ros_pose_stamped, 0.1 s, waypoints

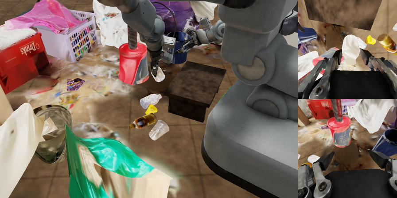R 415 -220 212, 80 10 -60, 13 -99 1, 101. L 387 29 206, 15 -34 -93, -32 87 -37, 51. Camera -255 994 928, 46 -65 -61, -81 -58 0
right_pose: {position: {x: 0.4152, y: -0.2205, z: 0.2123}, orientation: {x: -0.892, y: -0.062, z: -0.448, w: 0.025}}
right_gripper: {position: 0.1014}
left_pose: {position: {x: 0.3871, y: 0.0289, z: 0.2062}, orientation: {x: -0.176, y: 0.966, z: -0.185, w: 0.046}}
left_gripper: {position: 0.0508}

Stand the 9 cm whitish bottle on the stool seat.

left_pose: {position: {x: 0.3440, y: -0.0140, z: 0.2762}, orientation: {x: -0.018, y: 0.970, z: -0.177, w: 0.163}}
left_gripper: {position: 0.0115}
